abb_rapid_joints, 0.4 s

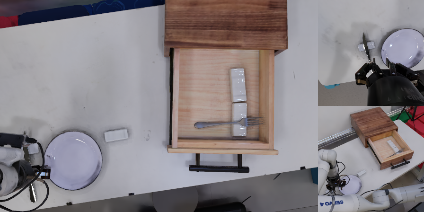R joints 117 38 79 -116 126 86 204, 202 398 68, -1 0 -100, 20 -98 0, 45. Camera 418 83 1003, 7 2 -100, 27 -96 0
MoveAbsJ [117.4,38.2,78.8,-115.7,126.1,86.1,204.2], vmax, fine, tool0;
g_MoveTo 44.7;

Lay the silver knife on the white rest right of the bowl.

MoveAbsJ [126.1,40.3,68.2,-113.3,125.2,87.4,208.5], vmax, fine, tool0;
g_MoveTo 45.6;
